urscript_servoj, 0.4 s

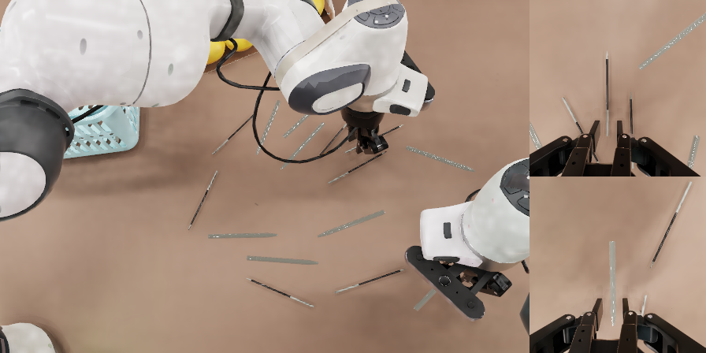R joints 26 7 29 -158 -11 164 -69, 203 -200 32, 0 0 -100, 70 72 0, 28. L joints -41 51 -17 -82 17 130 -2, 435 -42 33, 0 1 -100, -87 -50 -1, 27. Camera 7 -2 851, 39 14 -91, 8 -99 -12
servoj([0.4602, 0.1241, 0.4983, -2.7527, -0.1988, 2.8707, -1.2112]) # right
rq_move(171) # right
servoj([-0.7122, 0.8835, -0.2885, -1.4337, 0.3002, 2.2615, -0.0352]) # left
rq_move(175) # left

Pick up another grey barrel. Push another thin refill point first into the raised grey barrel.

servoj([0.4750, 0.1559, 0.4763, -2.7450, -0.2615, 2.8899, -1.1591]) # right
rq_move(170) # right
servoj([-0.7087, 0.8973, -0.2862, -1.4363, 0.3035, 2.2799, -0.0352]) # left
